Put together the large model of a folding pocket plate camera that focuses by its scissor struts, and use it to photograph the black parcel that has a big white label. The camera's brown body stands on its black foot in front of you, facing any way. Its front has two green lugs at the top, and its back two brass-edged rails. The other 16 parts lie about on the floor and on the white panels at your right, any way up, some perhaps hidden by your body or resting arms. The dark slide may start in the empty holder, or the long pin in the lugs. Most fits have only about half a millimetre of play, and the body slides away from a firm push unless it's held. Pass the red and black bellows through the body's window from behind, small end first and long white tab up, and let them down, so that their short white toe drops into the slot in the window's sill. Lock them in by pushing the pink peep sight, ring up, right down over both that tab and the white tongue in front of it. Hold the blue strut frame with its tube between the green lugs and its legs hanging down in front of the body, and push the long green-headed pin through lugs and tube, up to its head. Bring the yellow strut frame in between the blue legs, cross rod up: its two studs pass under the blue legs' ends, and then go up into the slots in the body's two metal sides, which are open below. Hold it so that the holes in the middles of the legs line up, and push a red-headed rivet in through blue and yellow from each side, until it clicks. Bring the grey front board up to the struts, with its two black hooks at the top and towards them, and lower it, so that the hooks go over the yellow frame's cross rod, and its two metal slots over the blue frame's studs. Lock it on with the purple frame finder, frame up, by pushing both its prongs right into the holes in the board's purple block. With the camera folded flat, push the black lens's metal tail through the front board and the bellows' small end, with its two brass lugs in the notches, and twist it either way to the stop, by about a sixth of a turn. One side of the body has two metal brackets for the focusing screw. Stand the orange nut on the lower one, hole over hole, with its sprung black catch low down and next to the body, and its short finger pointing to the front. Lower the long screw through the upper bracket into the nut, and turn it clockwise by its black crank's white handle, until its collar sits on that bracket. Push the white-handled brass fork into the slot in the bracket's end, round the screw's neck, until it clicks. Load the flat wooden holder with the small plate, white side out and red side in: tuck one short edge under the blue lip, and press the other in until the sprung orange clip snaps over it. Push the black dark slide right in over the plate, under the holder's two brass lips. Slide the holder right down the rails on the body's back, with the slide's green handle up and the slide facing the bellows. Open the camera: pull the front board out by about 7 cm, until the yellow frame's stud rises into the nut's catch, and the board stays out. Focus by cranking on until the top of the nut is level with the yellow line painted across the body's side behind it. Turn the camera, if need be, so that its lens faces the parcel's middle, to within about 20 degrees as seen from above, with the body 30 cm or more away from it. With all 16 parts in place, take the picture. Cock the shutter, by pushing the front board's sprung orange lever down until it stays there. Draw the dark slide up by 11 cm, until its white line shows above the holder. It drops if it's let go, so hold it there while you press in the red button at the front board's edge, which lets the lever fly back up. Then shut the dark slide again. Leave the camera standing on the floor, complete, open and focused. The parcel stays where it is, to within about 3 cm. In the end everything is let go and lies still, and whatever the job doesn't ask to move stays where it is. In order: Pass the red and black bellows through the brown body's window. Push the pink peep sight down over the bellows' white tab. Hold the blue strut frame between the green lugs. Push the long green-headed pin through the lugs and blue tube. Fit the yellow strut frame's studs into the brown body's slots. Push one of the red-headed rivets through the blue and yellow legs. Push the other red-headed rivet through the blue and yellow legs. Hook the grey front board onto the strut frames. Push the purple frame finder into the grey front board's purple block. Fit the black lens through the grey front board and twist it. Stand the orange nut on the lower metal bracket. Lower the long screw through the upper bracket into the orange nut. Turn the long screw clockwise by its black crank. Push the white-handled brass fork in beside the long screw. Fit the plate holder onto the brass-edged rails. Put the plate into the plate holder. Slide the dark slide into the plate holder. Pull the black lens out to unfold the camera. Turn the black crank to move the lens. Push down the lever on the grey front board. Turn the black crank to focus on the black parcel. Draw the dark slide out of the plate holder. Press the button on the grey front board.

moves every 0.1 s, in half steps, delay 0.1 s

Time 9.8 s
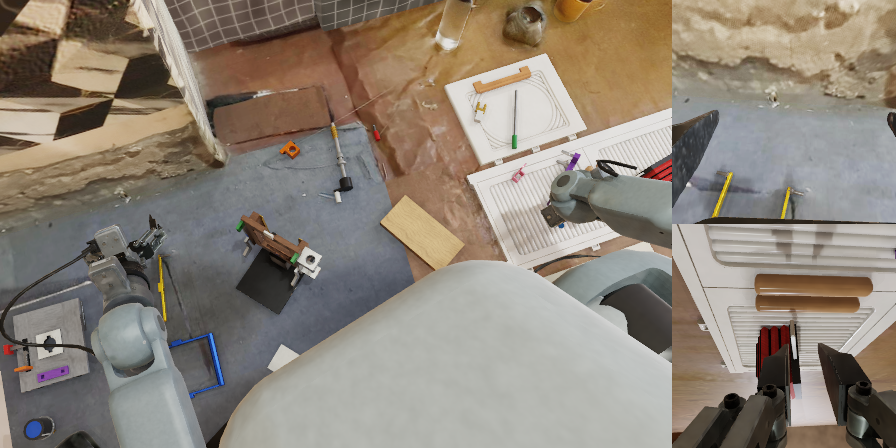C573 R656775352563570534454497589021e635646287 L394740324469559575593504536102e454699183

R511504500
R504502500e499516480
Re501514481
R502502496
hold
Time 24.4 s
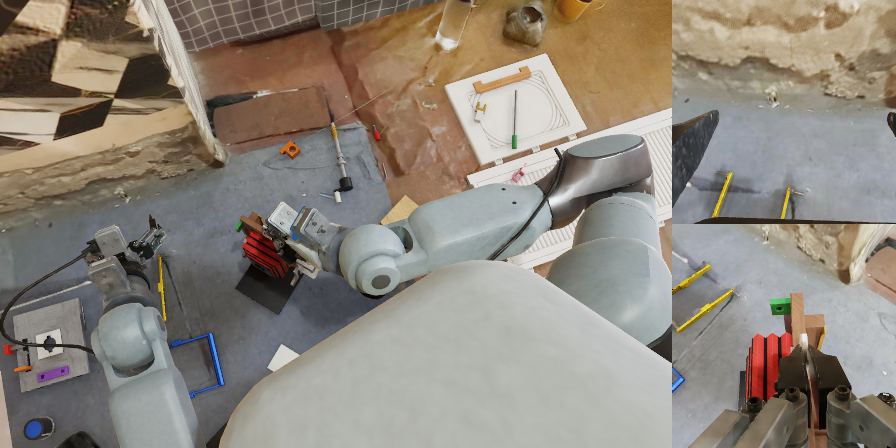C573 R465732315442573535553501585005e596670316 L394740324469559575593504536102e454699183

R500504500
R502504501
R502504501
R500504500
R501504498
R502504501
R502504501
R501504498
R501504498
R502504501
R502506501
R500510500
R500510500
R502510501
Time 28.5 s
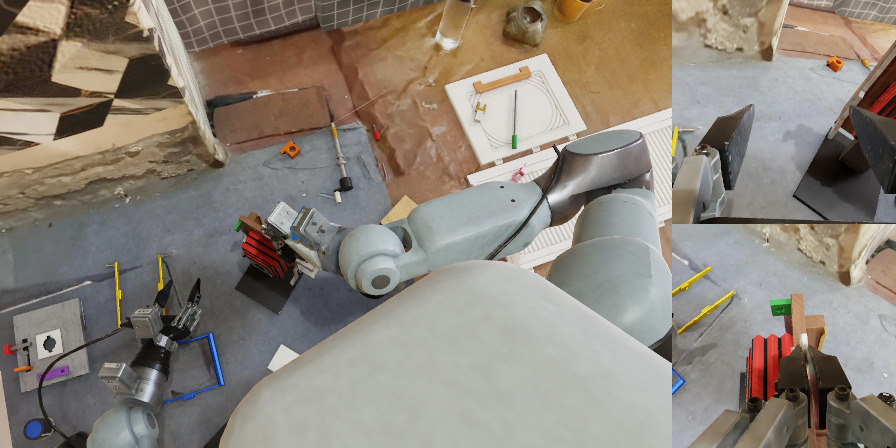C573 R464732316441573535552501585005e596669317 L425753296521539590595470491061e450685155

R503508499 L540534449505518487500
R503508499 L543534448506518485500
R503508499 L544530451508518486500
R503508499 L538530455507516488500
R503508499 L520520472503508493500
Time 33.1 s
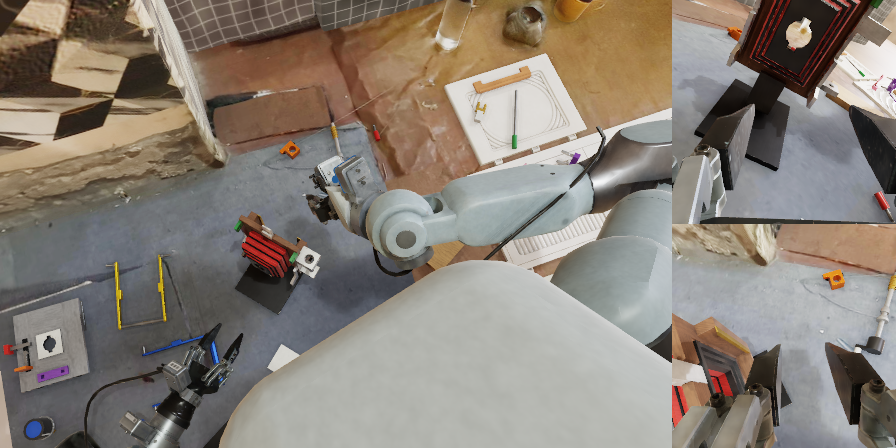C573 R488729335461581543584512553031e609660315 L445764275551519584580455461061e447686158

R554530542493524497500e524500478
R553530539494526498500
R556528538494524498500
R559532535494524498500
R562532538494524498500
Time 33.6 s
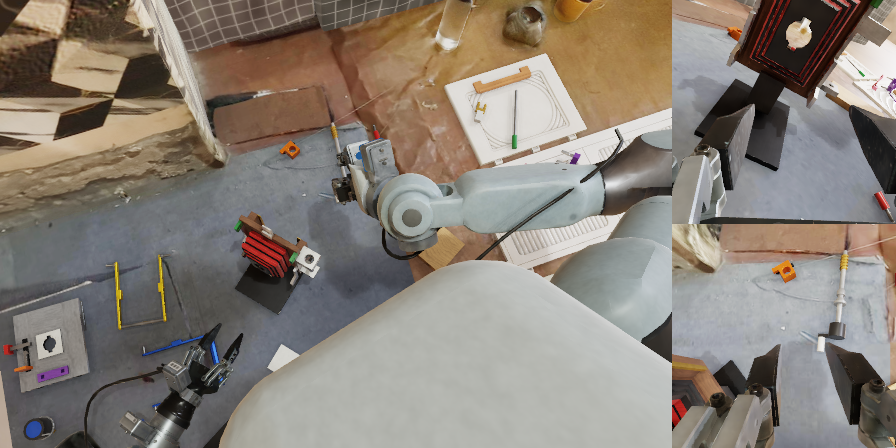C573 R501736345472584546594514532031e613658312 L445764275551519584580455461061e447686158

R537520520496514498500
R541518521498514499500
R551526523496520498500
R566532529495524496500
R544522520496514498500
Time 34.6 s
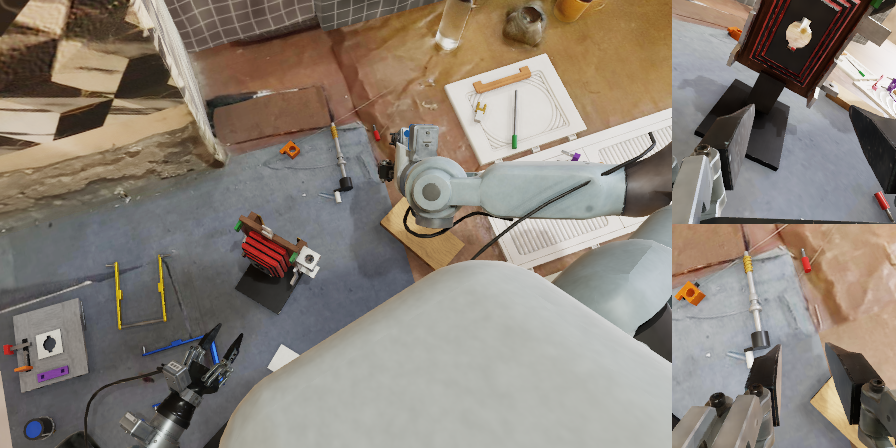C573 R526748356489588546599512500031e621654307 L445764275551519584580455461061e447686158

R557526515498520499500
R572532519497522497500
R547520511497514497500
R547518513499512497500
R558524511499516497500
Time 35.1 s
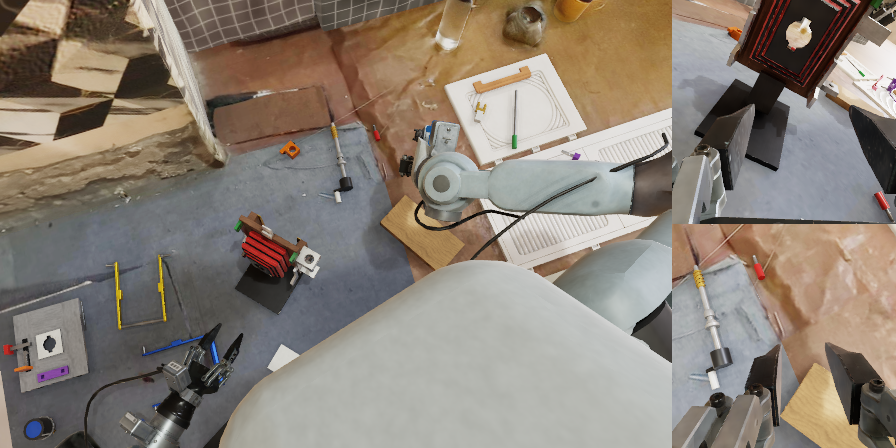C573 R537753359496589546598512486031e623652305 L445764275551519584580455461061e447686158

R575530513500520496500
R549520507499514497500e508502486
R549522507499514497500e509502484
R557526508499518497500
R571532507497520497500
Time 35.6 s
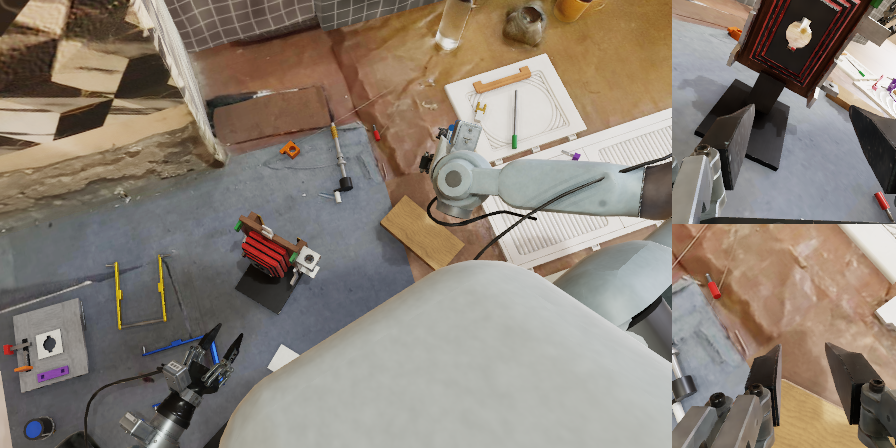C573 R552760362506589545595509470031e625650303 L445764275551519584580455461061e447686158

R550520505499512497500
R552518506500512496500
R559526503499516497500
R573530506500520496500
R550520503500514496500
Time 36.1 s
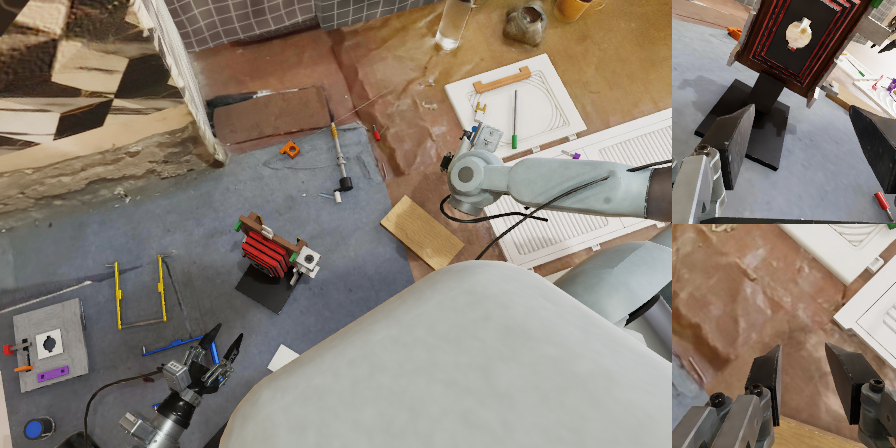C573 R567766363514589542590506457031e627649301 L445764275551519584580455461061e447686158

R547520502499512497500
R557526497499516497500
R574532498500518496500
R550522499501512498500e507506483
R552520500502512496500e505508483
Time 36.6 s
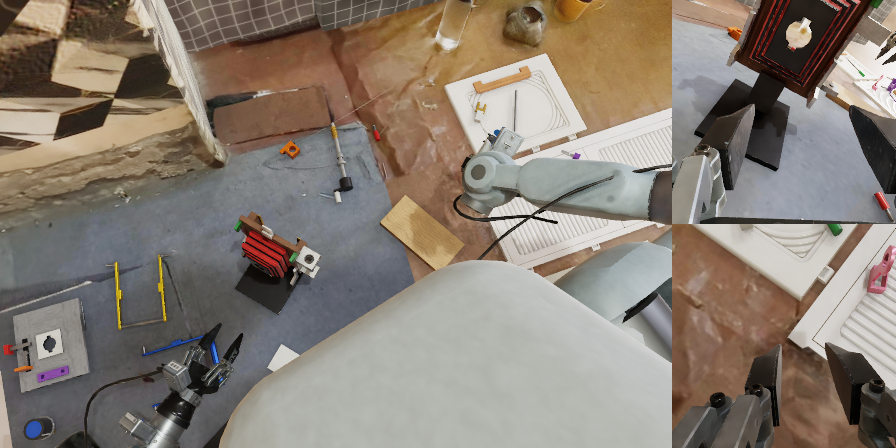C573 R580772364522589540584504446031e628650299 L445764275551519584580455461061e447686158

R557526497500516496500
R567530495500516496500
R548522498501512498500
R540520497499510497500
R535518499499510497500
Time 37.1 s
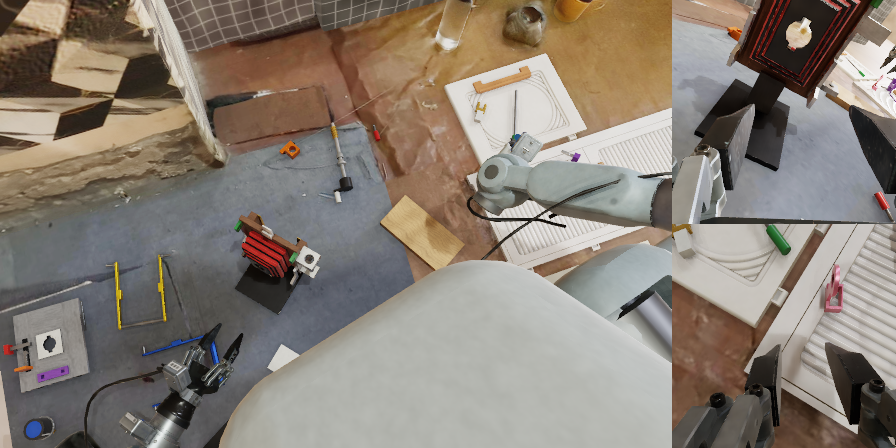C573 R593777364528588537577502436031e629651297 L445764275551519584580455461061e447686158

R534516497501510498500
R528512496500508500500
R521512496
R518510499500504500500
R518508499
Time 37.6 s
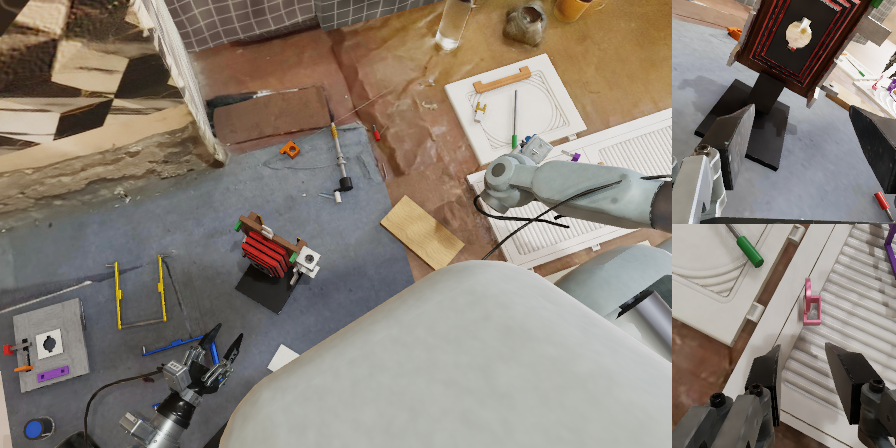C573 R599780364531588536573502432031e629652296 L445764275551519584580455461061e447686158

R513508499499504497500
R514508497
R512508498500504500500
R510506497
R503504497
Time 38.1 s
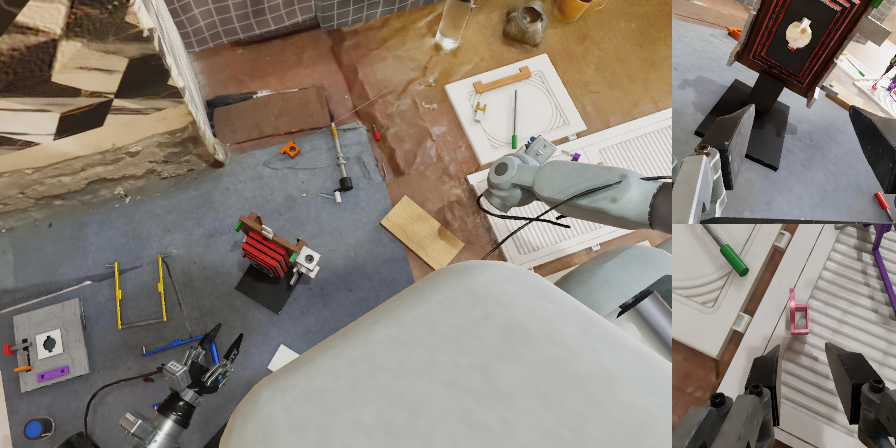C573 R603782364533588535571501429031e628653296 L445764275551519584580455461061e447686158

hold
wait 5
R511526511
R521552522500502500500
R523538518
R523534518501504498500
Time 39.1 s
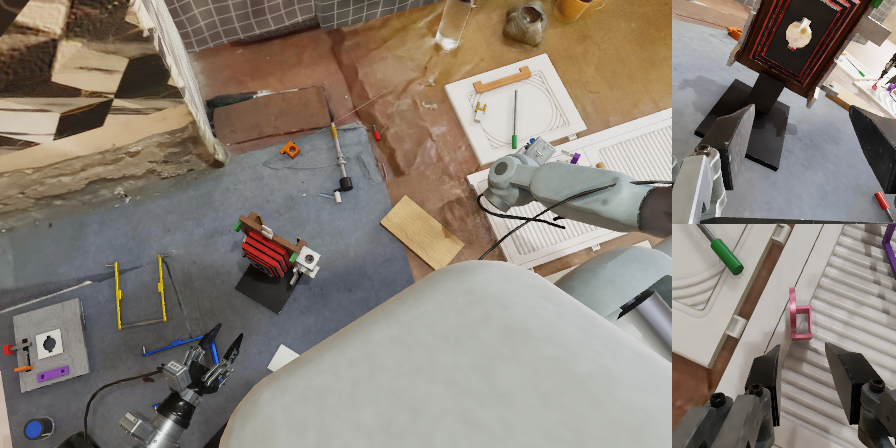C573 R605789366533588534570501429031e626658295 L445764275551519584580455461061e447686158

R519540523
R519542516
R521532513
R513518510
R507508505
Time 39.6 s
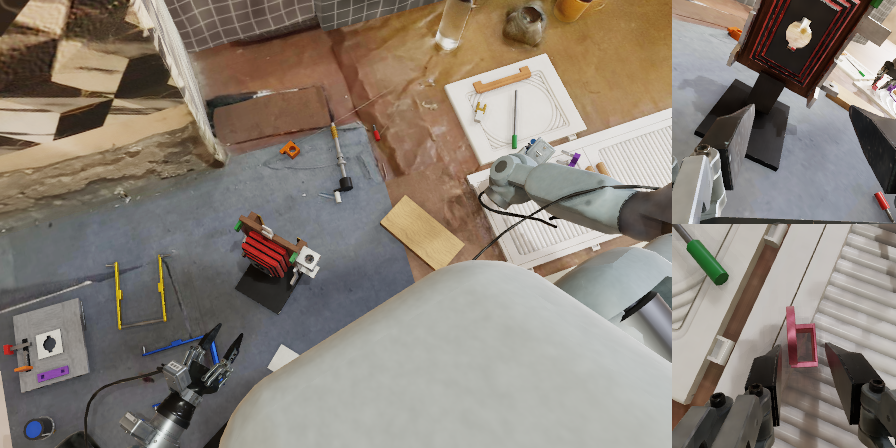C573 R609797370534588534569501428031e622664295 L445764275551519584580455461061e447686158

R503502503500500500477
R499500502500500500477
R498500499500500500485
R498500499500500500491
R498500499500500500491
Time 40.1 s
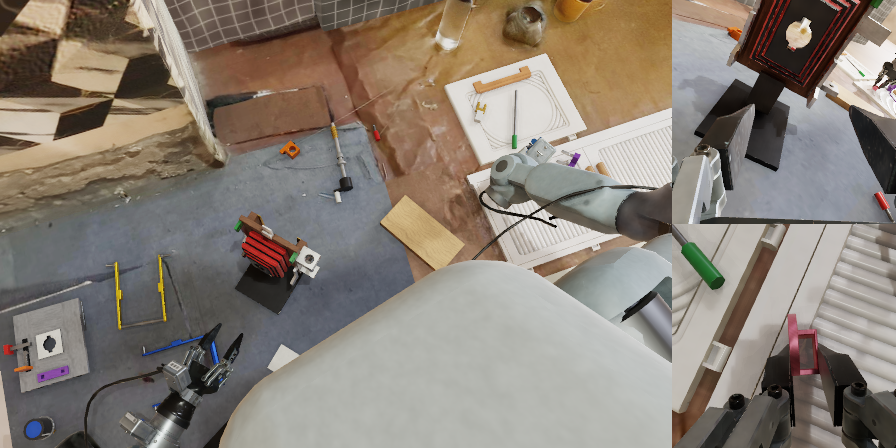C573 R609797370534588534569501428017e622664295 L445764275551519584580455461061e447686158

R498500499500500500491
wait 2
R498472499
R498442499
R500414506
R495402507
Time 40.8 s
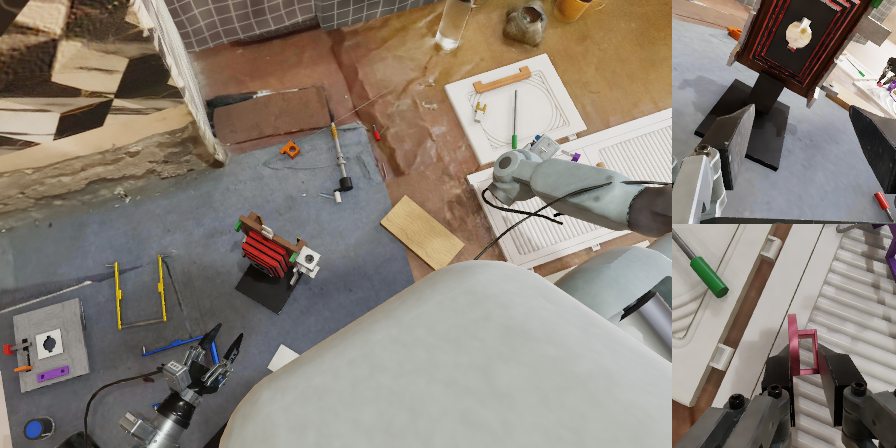C573 R610787370534588533568501427017e625659295 L445764275551519584580455461061e447686158

R492438503e525460497
R491480501e508494490
R496502494
hold
R500498504
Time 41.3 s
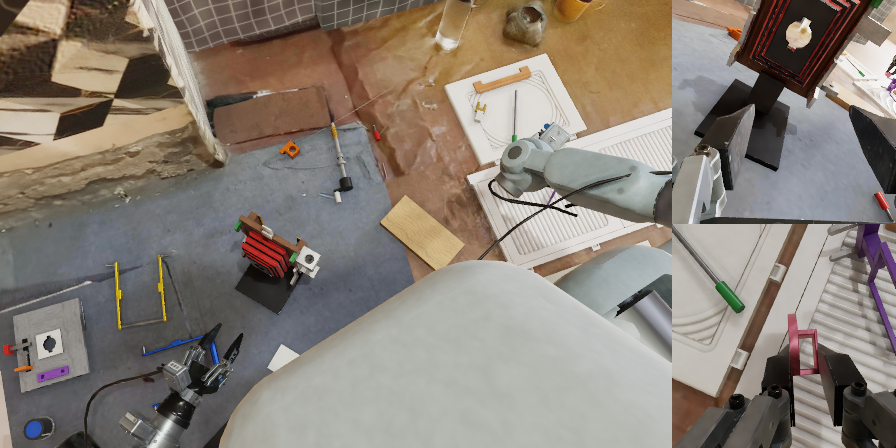C573 R609780370534588534569501427017e629651295 L445764275551519584580455461061e447686158

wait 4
R473486491500490500490
R449474481500480500490
R434470471500476500490
R462482478498486499490
R460484477497486501490
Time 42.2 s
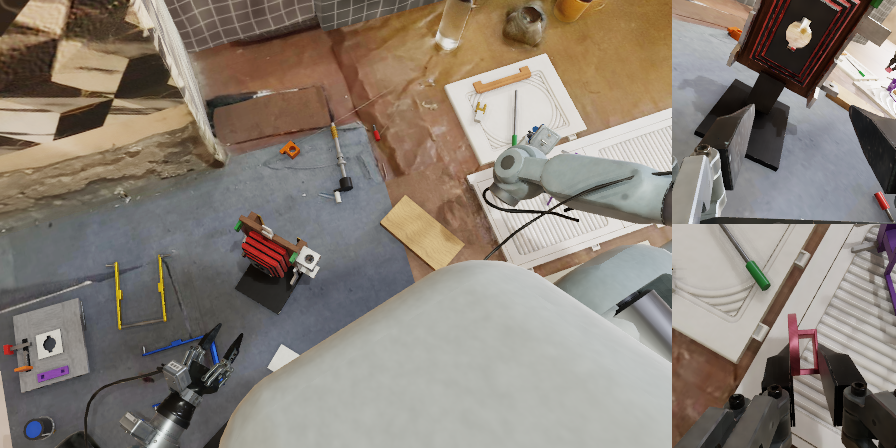C573 R599775366529588538577502437017e631648296 L446764275551519584580455461061e447686158

R451474478500482500490
R434470471500478500490
R459484479497486501490
R461482480497486501490
R453474478500480500490
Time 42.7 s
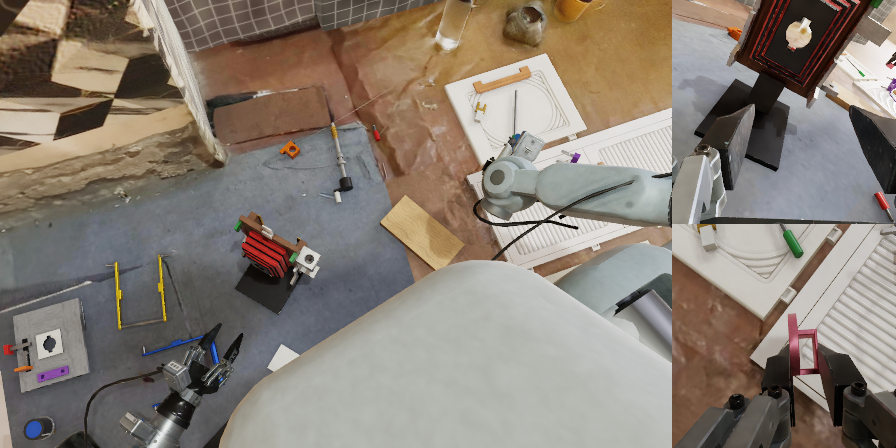C573 R589769362524588541585501448017e632645297 L445764275551519584580455461061e447686158

R435470469500476500490e504494495
R462484478498486499490e502500494
R457482478499488502490
R448474479500482500490
R434470471499478502490
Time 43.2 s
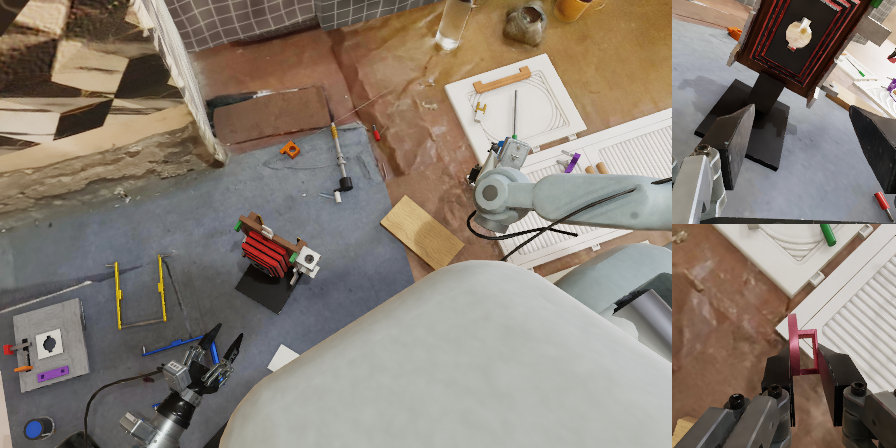C573 R576763356517588545593501463017e632643297 L445764275551519584580455461061e447686158

R460482481499486502490
R461482480499486502490
R451474478500480500490
R436468472500478500490
R460480481500488500490
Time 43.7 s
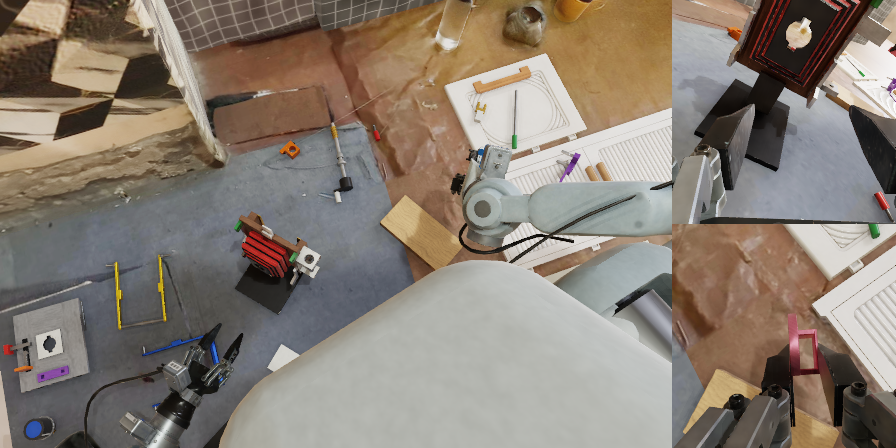C573 R564757350510588547598501478017e632643297 L445764275551519584580455461061e447686158

R458482481497486501490
R448476474498480499490
R434468471499478502490e498514495
R459482479499488502490
R460480481499488502490
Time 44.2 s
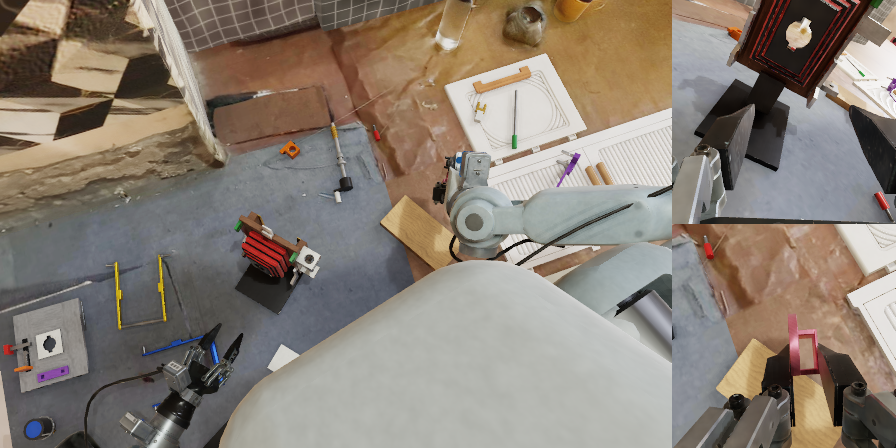C573 R552751345502588547600502492017e631645297 L445764275551519584580455461061e447686158

R449474477500480500490
R432468472499476502490
R461482480499488502490
R460482481499488502490
R449476477500480500490
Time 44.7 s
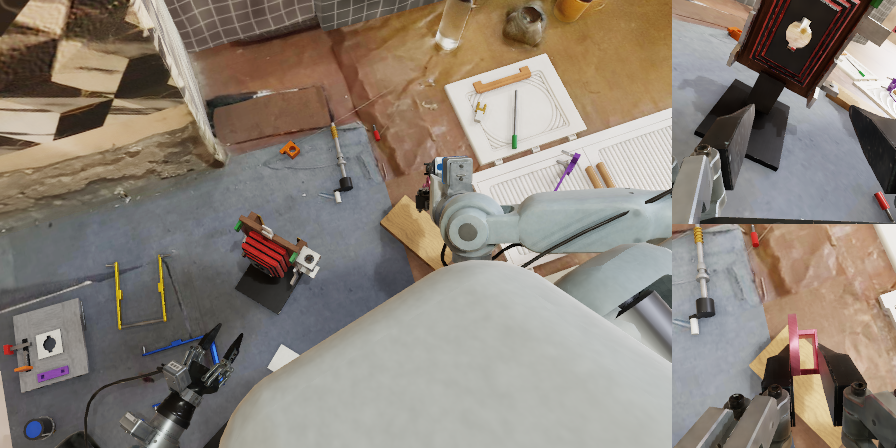C573 R542746340496588547600501507017e630648298 L446764275551519584580455461061e447686158

R432468472499476502490
R460480481500488500490
R460480481500488500490e491522496
R448476474500480500490
R433468473501478503490
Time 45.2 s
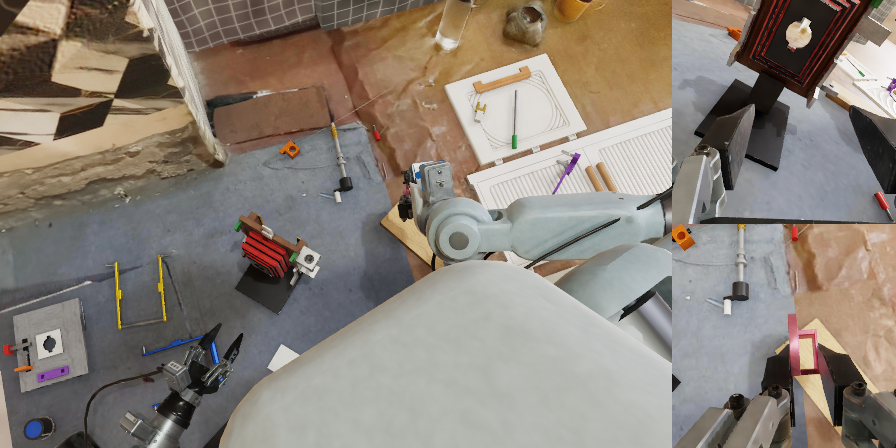C573 R529740335488588546597501523017e627653298 L446764275551519584580455461061e447686158

R462480482499488502490
R460480481499486502490
R449474477500480500490
R434468471499478502490
R434468471499478502490
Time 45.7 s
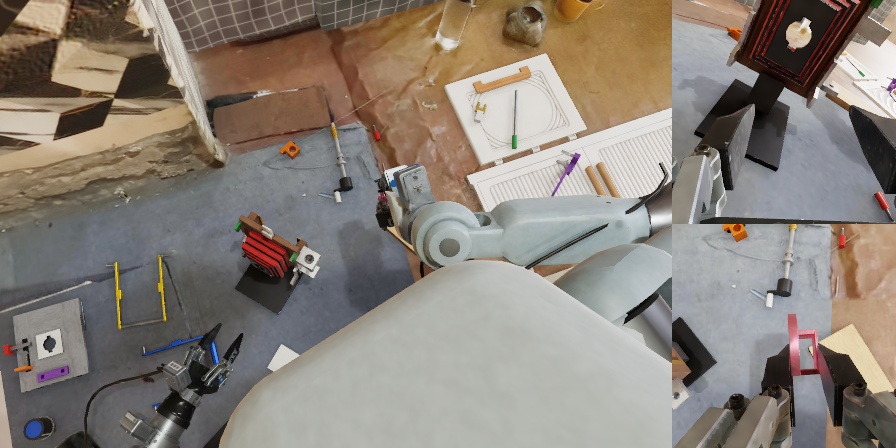C573 R516734329481588544592501538017e622659299 L446764275551519584580455461061e447686158

R434468471499478502490
R434468471499478502490
R462480482500486500490
R462482482500486500490
R447478476500482500490
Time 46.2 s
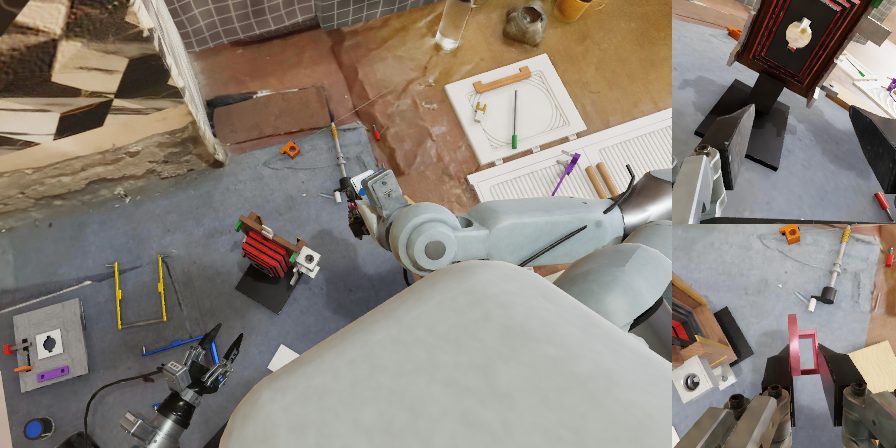C573 R504727324474588540585501553017e614666303 L446764275551519584580455461061e447686158

R434472471499478502490
R433478475499478502490e450506549
R430484480499478502490e444498557
R434490486500478500490
R434500488500478500490
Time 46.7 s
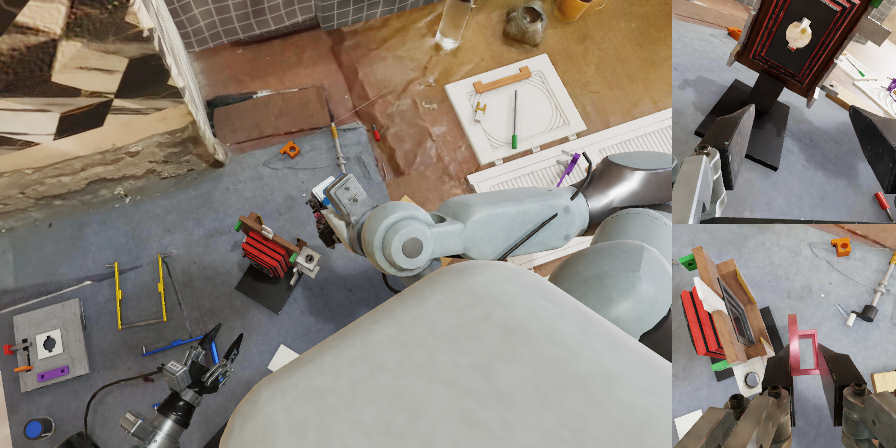C573 R487722317466588533573502569017e602670311 L446764275551519584580455461061e447686158

R430508491500480500490e442502541
R436512493501482498490e444490548
R461508499501488498490
R468510498500490500490
R468510498500490500490e469480533
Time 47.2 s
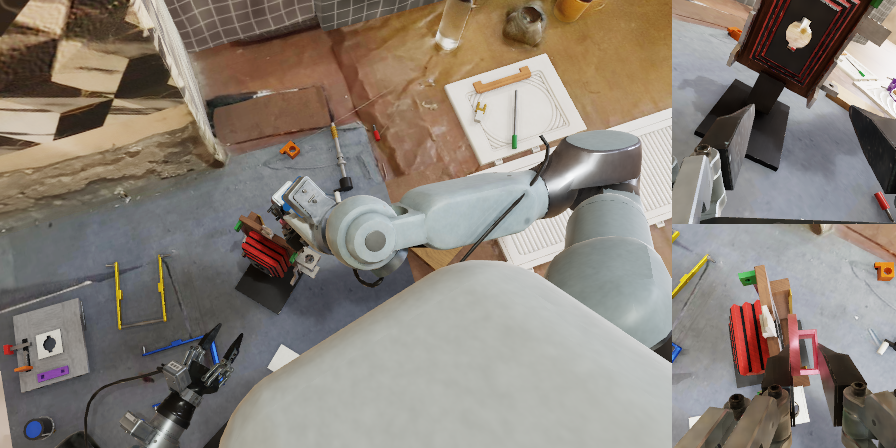C573 R474724316461588529562502578017e591670319 L446764275551519584580455461061e447686158

R469508496500492500490e466472540
R476506501501494498490
R479508498499494497490
R484506498500494500490e480474528
R487506499e482464534
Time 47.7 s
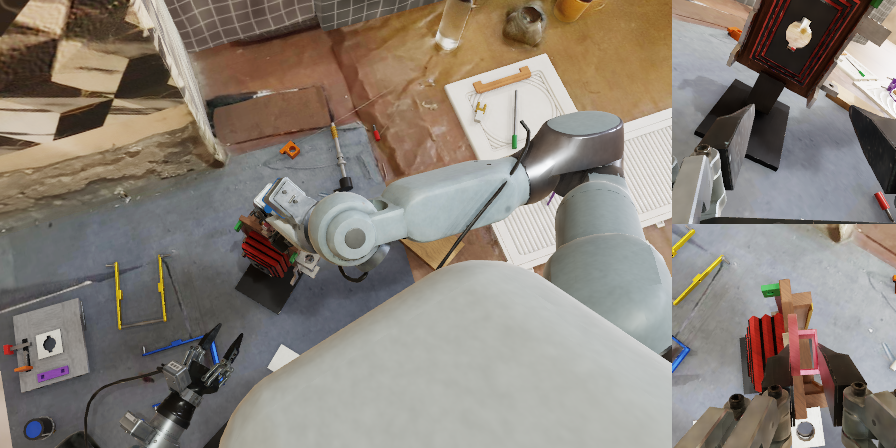C573 R467725315459587526557503582017e585666325 L446764275551519584580455461061e447686158

R491506501501496498490
R489506500499496497490
R486506497499496497490e479472526
R492504499e484472524
R498502504
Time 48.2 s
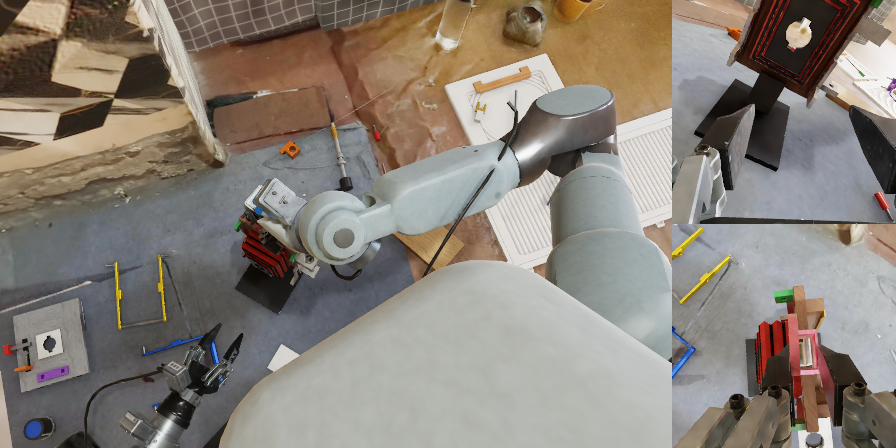C573 R464725315459588525555502584017e581661330 L446764275551519584580455461061e447686158

R502504501
R503504499
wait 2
R503508499497496501490
R502514501497492501490
R506520507e502472516
R505522504e492470520
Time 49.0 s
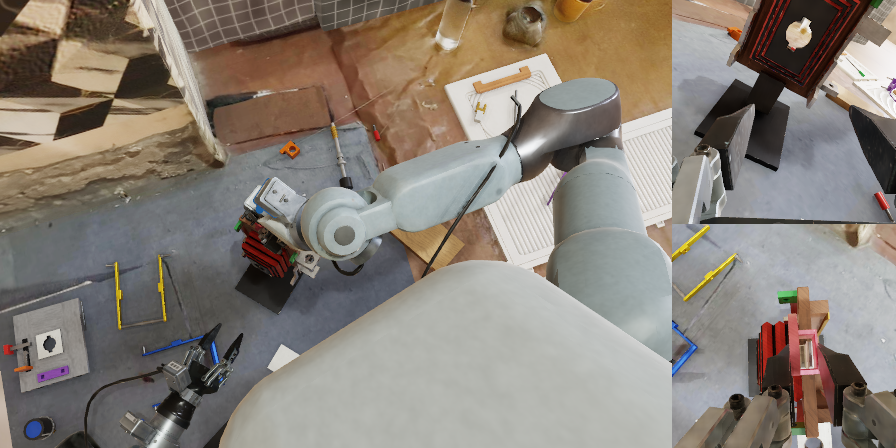C573 R464727314457588522552504585017e581659331 L446764275551519584580455461061e447686158

R503522503
R502522501
R501520498
R500520496e489486511
R501522498e488482513
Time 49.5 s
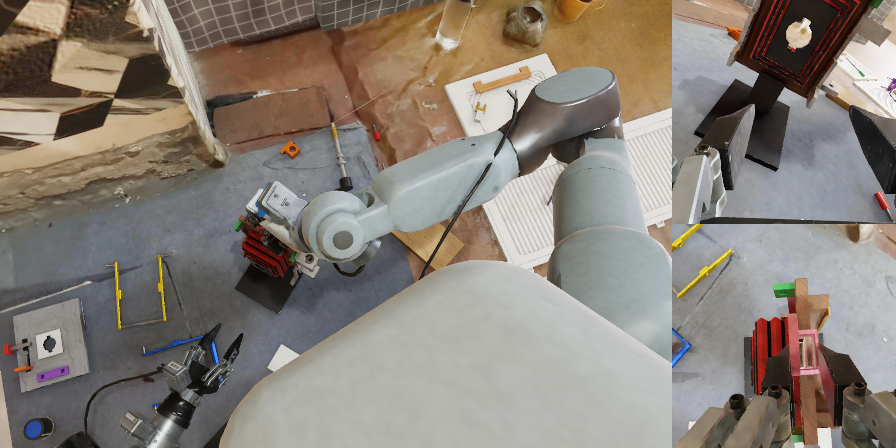C573 R464732315458588523552503585017e580656333 L446764275551519584580455461061e447686158

R502518501
R502514501
R501514498
R501518498
R503516499e491490507
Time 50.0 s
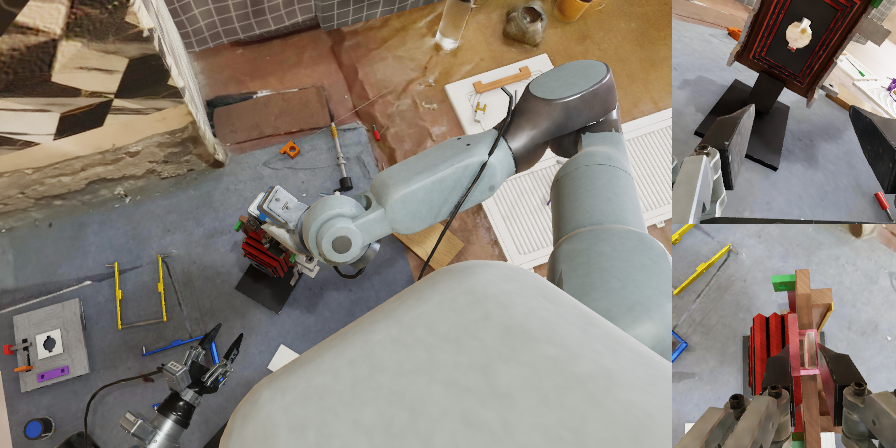C573 R464736315458588523552503585017e579654335 L446764275551519584580455461061e447686158

R502510501e492486510
R502506501
R502506501
R502506501
R503506499
R503506499
R502506501
R502506501
R503506499
R503506499
R502506501
R502506501
R503506499
R503504499499500497514
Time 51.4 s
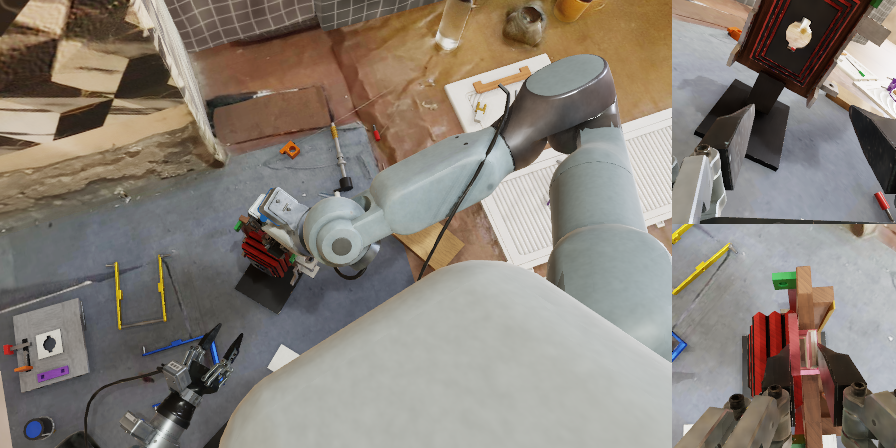C573 R464736315458588523552503586017e578653335 L446764275551519584580455461061e447686158

R501502498499500497512
R500502500500500500509
hold
R513480495 L513498501502508512460
R524460488 L525494502503516525460
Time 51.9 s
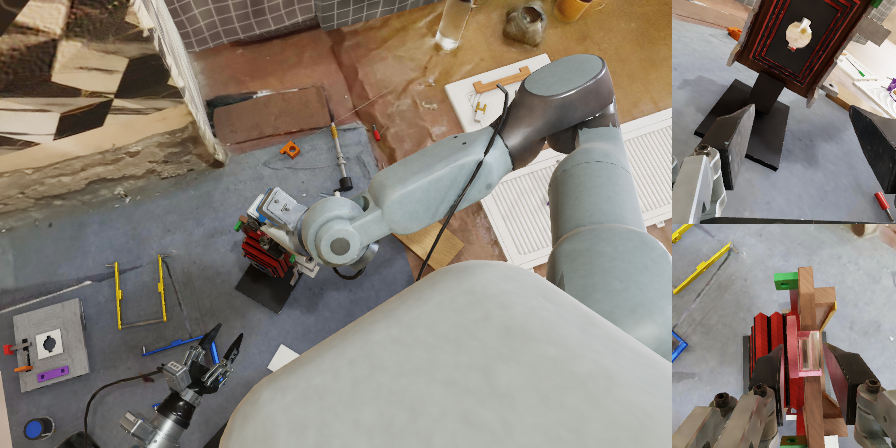C573 R465735314458588523552503585028e579652335 L446764275552521583581458459051e446686158

R542452493500504500500 L529488503505520530464
R556456501500508500500 L531488504505520530482
R542474502 L521492502503512519493
R539498511499506502500 L517490501503510514500
R550516525499512502500 L518496499501512518500
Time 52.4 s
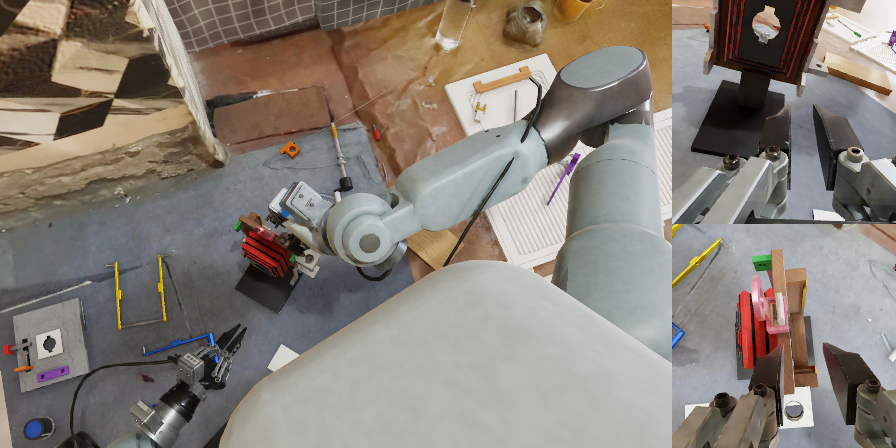C573 R475728315459588524556503583028e589647334 L452763276558531576582477447015e443683155

R567528532499516497500 L521492502502514520500
R540518512499508497500 L514492502504508512500
R541516515500508500500 L514492502504508512500
R552520521500512500500 L517496501501512518500
R570530529499516497500 L521490502503514519500
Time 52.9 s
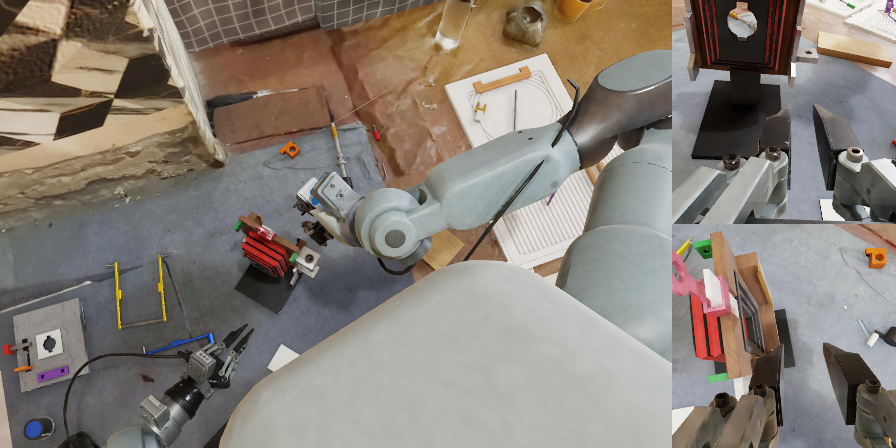C573 R488733322463588529565502576028e599644331 L455763276560539570579491439015e442681153

R541518517498510499500 L514492502502508512500
R543518517499510497500 L515494500501508513500
R551522523500512500500 L517496501501512518500
R569530532501514498500e550486468 L520490504502514520500
R546522519499510497500 L512492503501508513500
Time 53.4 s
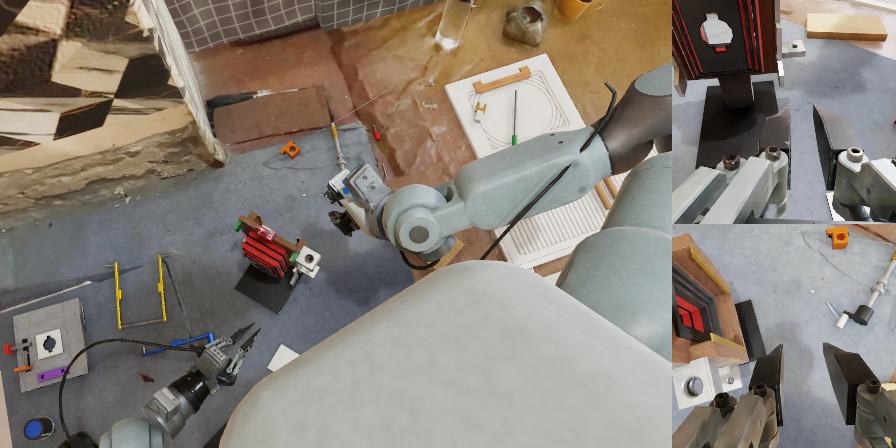C573 R500738328466588533572503569028e609640326 L459762276559547565573503431015e440679152

R541516521498510499500 L510490502501504509500
R551518528500514500500 L507498499500506511500
R569528537501516498500 L508494501500506511500
R542520519498508499500 L504494502500504506500
R546520521499510497500 L506494502500504506500
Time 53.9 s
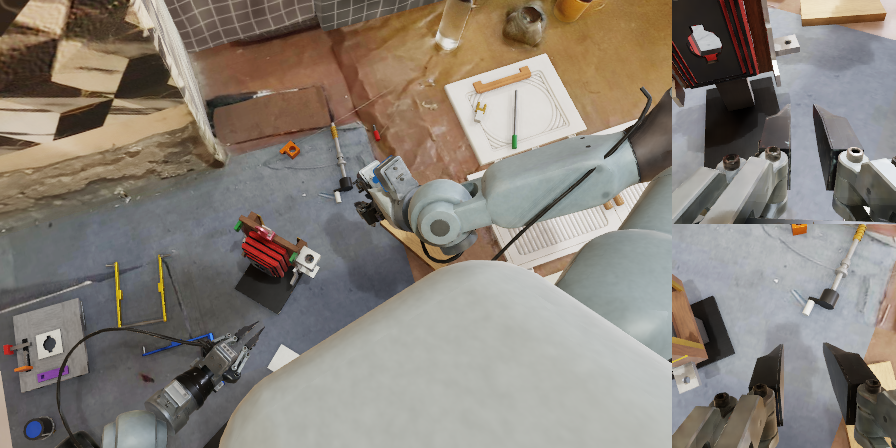C573 R511743334469588535579503562028e616637321 L460761277558552563570509429015e439678151

R554522526500514500500 L506498500497506512500
R571528533501516498500 L507492503499506513500
R546520519499510497500 L507492503501504507500
R544518520499510497500 L506494502498504510500
R554522526500512500500 L506494502495506517500
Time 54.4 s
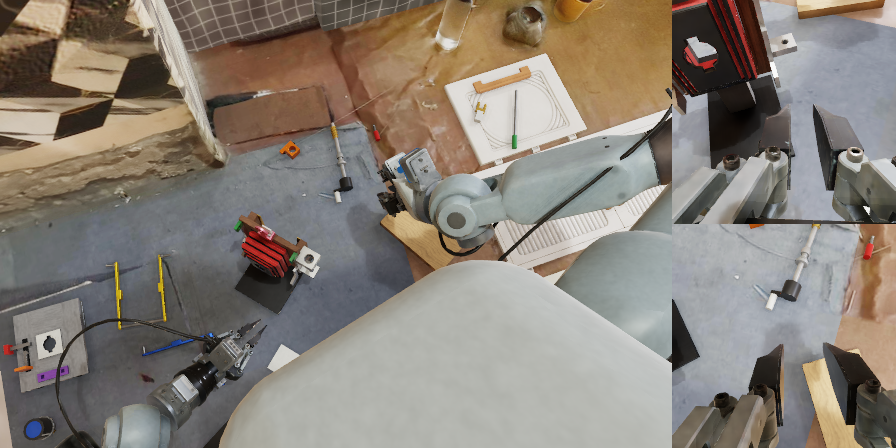C573 R522747340472588538584503554028e621633317 L461761277555558559566513426015e437677151

R573528534501516498500e525488476 L508486506496508520500
R548520520499510497500e516496483 L509488504500506511500
R543516522501510498500 L507488505498504510500
R551520529500512500500 L500492504495504517500
R571528533499516497500 L504484510496506520500
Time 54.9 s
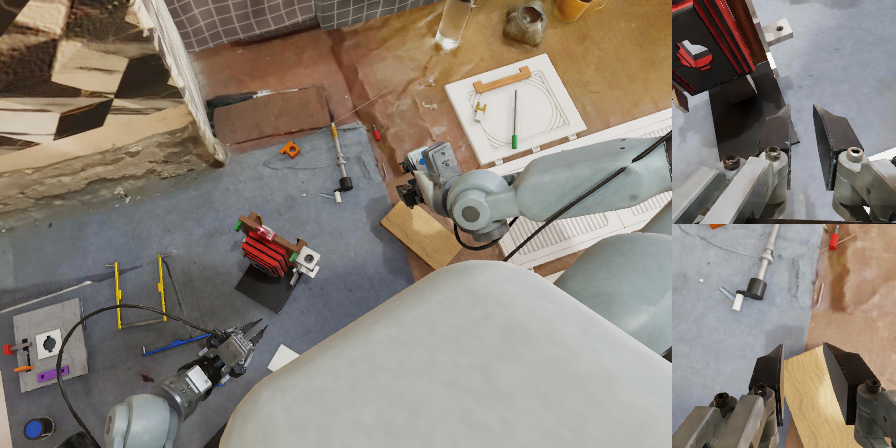C573 R534752346477588540590503544028e625631314 L461760278548569554560519422015e435676151

R547518522501510498500 L505486509499506513500
R546518521501510498500 L503486508497506514500
R555524525498512499500 L498490506492504519500
R573528534499516497500 L503482514494506521500
R549518522501510498500 L505486509497504514500
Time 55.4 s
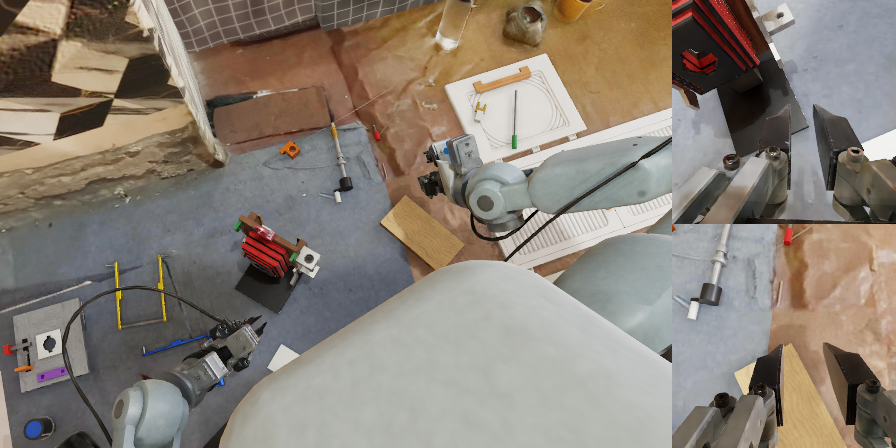C573 R547757353482589542594503534028e627628312 L460758279538579548553524419015e433676152

R546518519501510498500 L505484509497504512500
R557522525499514497500 L498490506494504519500
R573528532499516497500 L500484511494506521500
R547516522501510498500 L505486509497504512500
R550518520501510498500 L503488510498504510500
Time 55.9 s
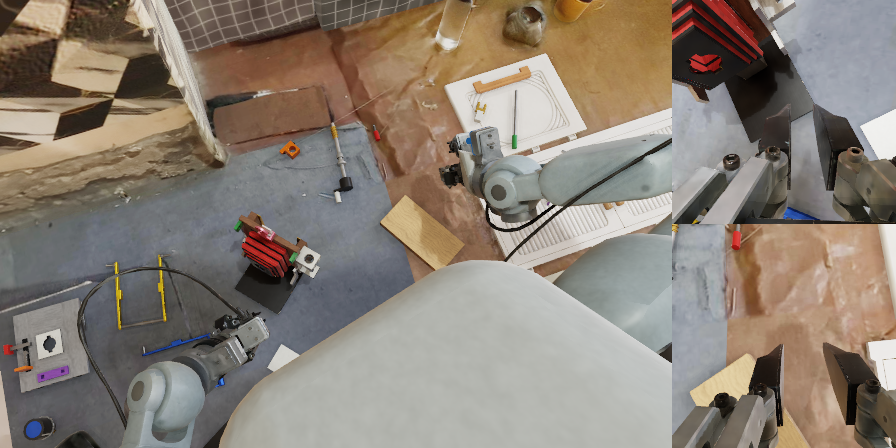C573 R559762360487589544597502525028e628627311 L460755281529585544547527416015e430677157

R557522525500512500500 L497492503494504515500
R573528534499516497500 L499488508493504517500
R549518522499510497500 L501490507497504512500
R547516522501510498500e506508492 L502490505498504510500
R555520525500512500500e506510492 L499494502495502513500e510518517
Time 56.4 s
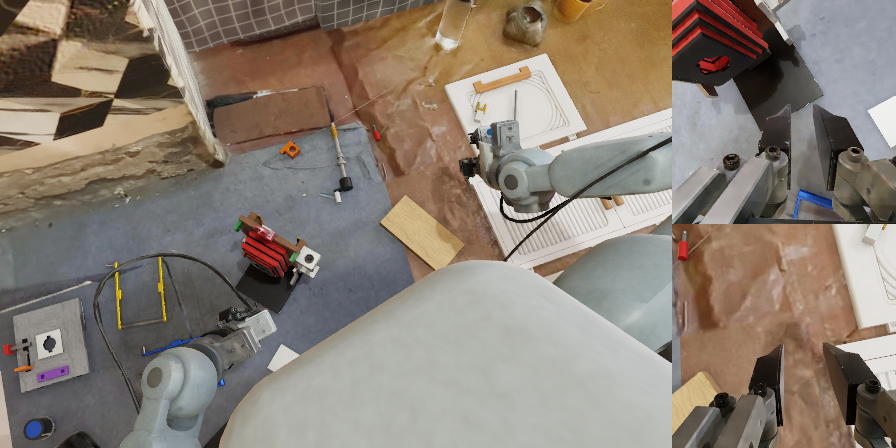C573 R570767365491589545599503516028e628628311 L459754281519591538542528414015e428680161

R569526532501516498500 L500492504495504513500e516522519
R545516523501510498500 L504492506498502506500
R540516523501510498500 L493502497495502507500
R551520528500514500500 L486510486491502511500
R568524534501516498500 L483512484490502513500e517514507
